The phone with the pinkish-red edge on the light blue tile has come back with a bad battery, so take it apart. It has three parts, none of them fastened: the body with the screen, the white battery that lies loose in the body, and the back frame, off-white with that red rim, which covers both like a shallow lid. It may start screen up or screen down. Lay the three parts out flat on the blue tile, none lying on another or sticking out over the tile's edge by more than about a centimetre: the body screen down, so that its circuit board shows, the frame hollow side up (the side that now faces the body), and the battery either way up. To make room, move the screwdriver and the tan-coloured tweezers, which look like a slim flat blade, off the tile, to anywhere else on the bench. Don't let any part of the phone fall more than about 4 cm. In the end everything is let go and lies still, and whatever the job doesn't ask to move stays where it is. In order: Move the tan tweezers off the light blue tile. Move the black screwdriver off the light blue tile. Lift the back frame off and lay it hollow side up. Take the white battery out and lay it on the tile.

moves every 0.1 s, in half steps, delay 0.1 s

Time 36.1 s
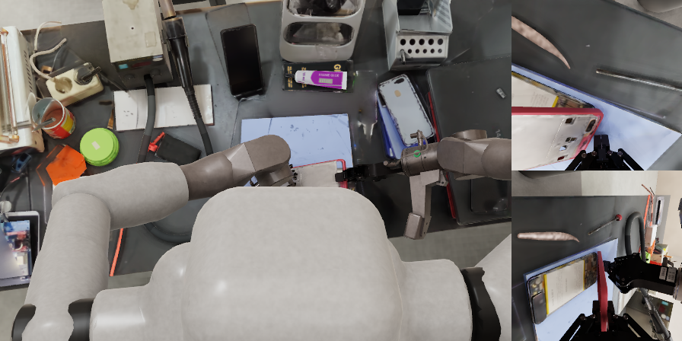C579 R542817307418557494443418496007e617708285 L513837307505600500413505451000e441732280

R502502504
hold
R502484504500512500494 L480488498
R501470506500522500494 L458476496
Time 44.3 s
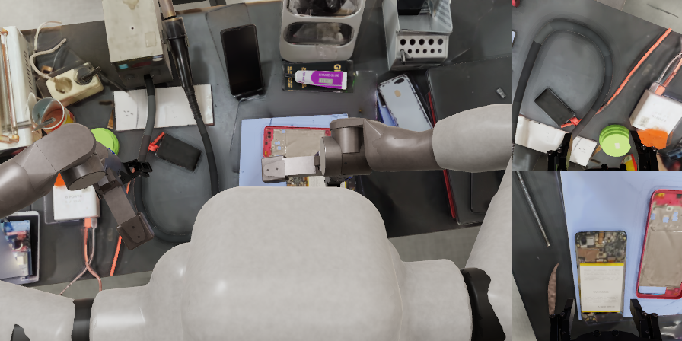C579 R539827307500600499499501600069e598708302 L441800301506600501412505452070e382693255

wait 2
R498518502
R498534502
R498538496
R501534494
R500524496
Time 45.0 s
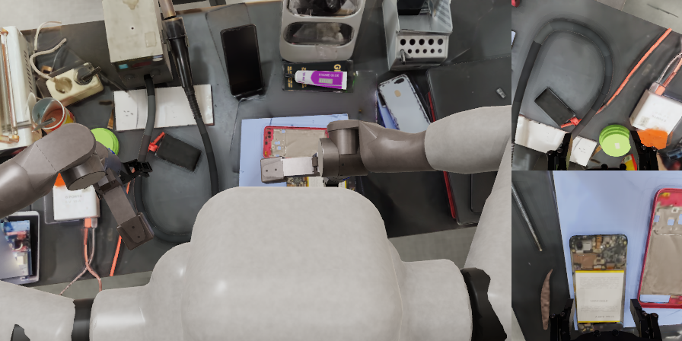C579 R538833308500600500499500600069e596711302 L441800301506600501412505452070e382693255

R500518496
R500510496500500502483
R500504496500500502483
R502502496500500500489
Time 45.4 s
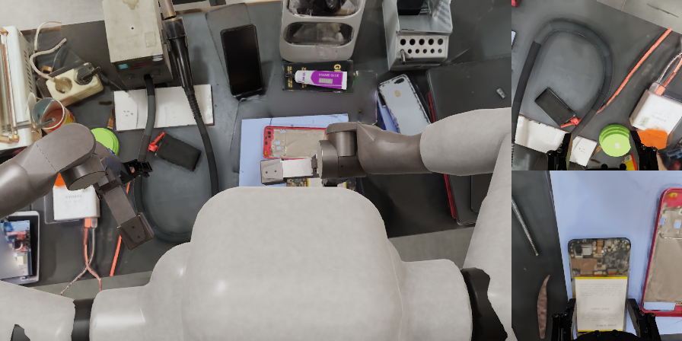C579 R538835308500600500499500600059e595712302 L441800301506600501412505452070e382693255

R502500496500500500494
R500500496500500500494
R500502496500500500494
R500500498500500500504
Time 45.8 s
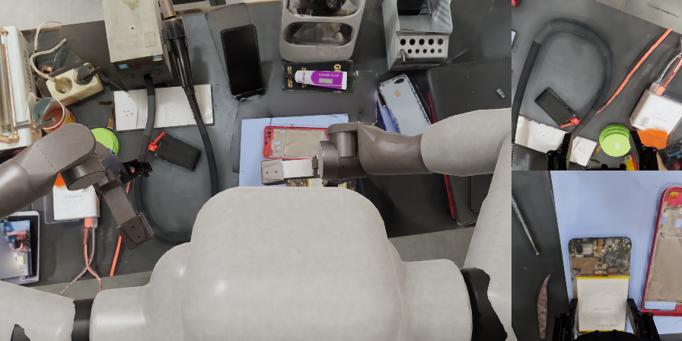C579 R538835307500600500499500600059e595712302 L441800301506600501412505452070e382693255

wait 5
R492480499
R484458498
R437464504500496502500
R401482508
R377492502502494502500
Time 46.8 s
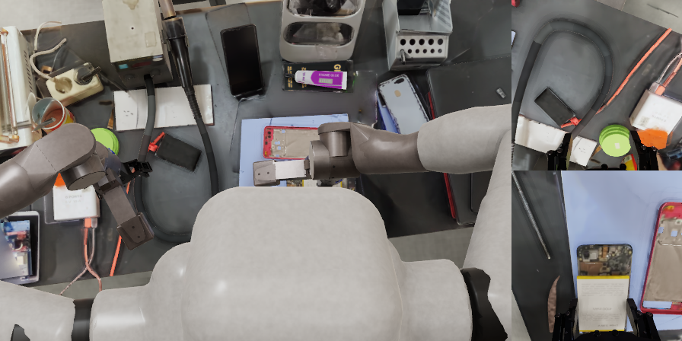C579 R529830306501600499497501600059e590712303 L441800301506600501412505452070e382693255

R380498498502494502500
R390500495
R400502496500496502500
R438518498
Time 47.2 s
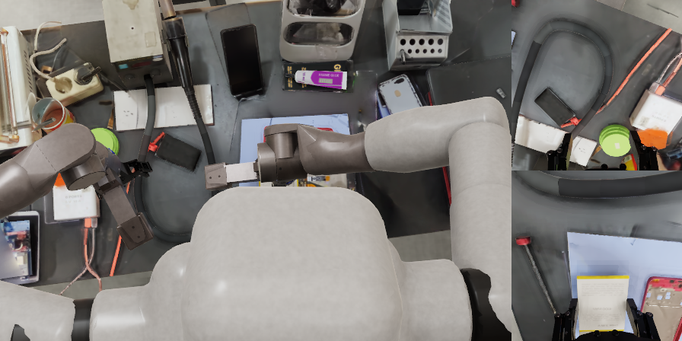C579 R508830305500600500493500600059e574717304 L441800301506600501412505452070e382693255

R468530501
R494528503
R496518502
R498508502500500500514
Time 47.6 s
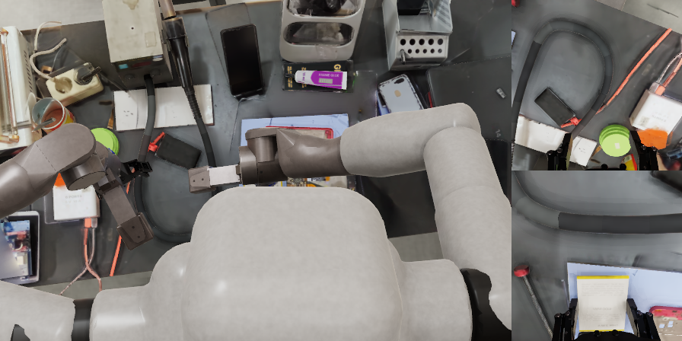C579 R504835305500600500493500600059e568720303 L441800301506600501412505452070e382693255

hold
hold
R498500502500500500494
R498500502500500500492
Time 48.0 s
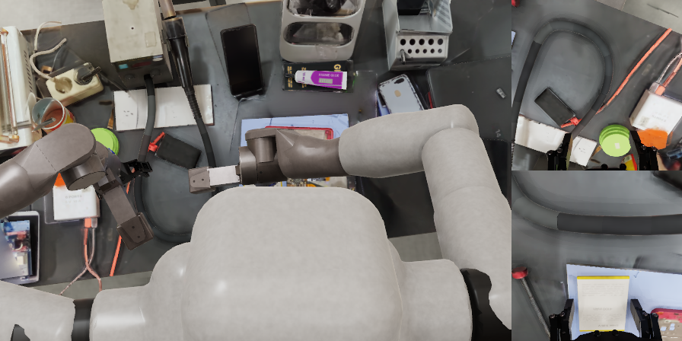C579 R504836305500600499493501600068e567720303 L441800301506600501412505452070e382693255

R498500502502500500495
hold
hold
hold
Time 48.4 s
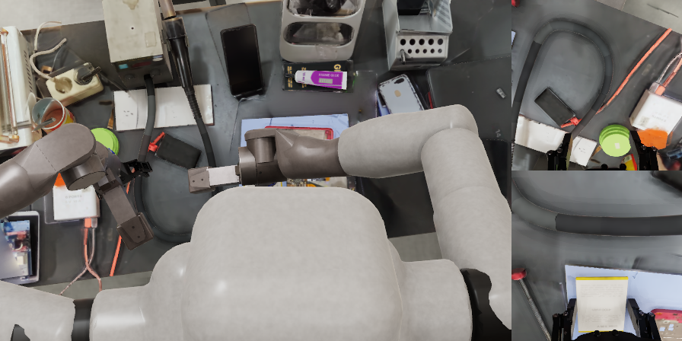C579 R504836305500600500493500600063e567720303 L441800301506600501412505452070e382693255

R500498500500500500508
R500498500500500500508
R500500502500500500505
hold
hold
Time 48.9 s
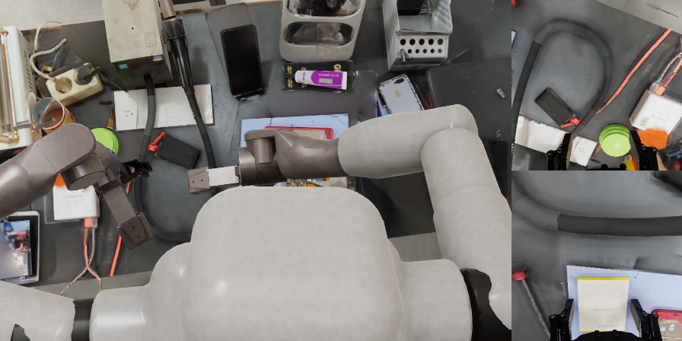C579 R504836305500600500493500600070e568719303 L441800301505600501412505452070e382693255

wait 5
R500476500
R500452500
R517434508
R537426512
R568436521
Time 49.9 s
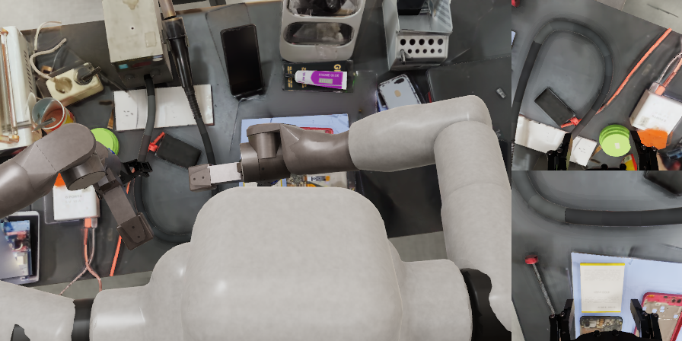C579 R508824306501600500493500600070e575714306 L441800301505600501412505452070e382693255

R586446525
R592458525e577434516
R582462522e563436512
R560470518
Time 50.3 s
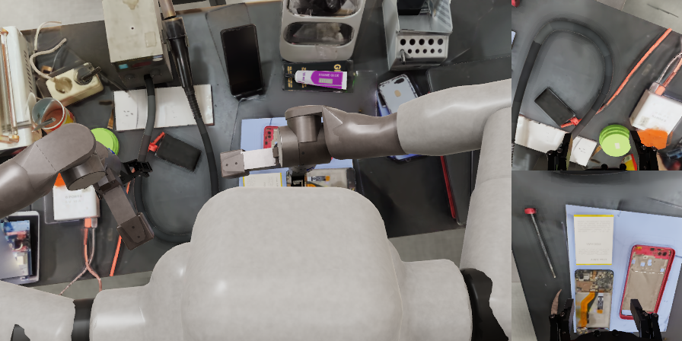C579 R524815310500600500493500600070e589704308 L441800301505600501412505452070e382693255

R543480510
R522490502
R510498501
hold
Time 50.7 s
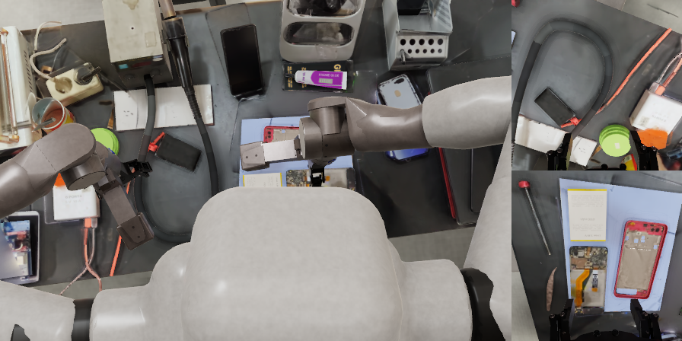C579 R529812312500600500493500600070e594699309 L441800301505600501412505452070e382693255

hold
hold
hold
hold
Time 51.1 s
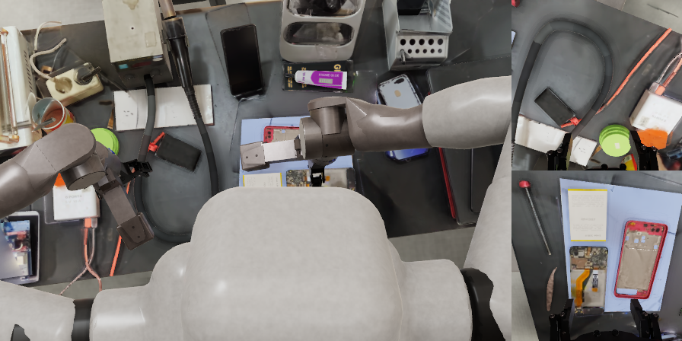C579 R529812312500600500493500600070e594699309 L441800301505600501412505452070e382693255

hold
hold
hold
hold
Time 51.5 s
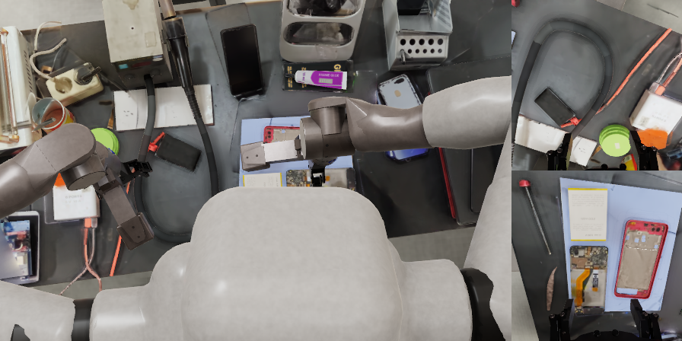C579 R530813312500600500493500600070e594699309 L441800301505600501412505452070e382693255

hold
hold
hold
hold
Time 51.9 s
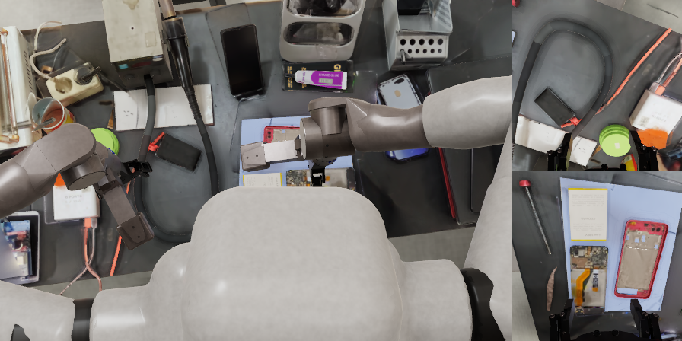C579 R530812312500600500493500600070e594699309 L441800301505600501412505452070e382693255

done
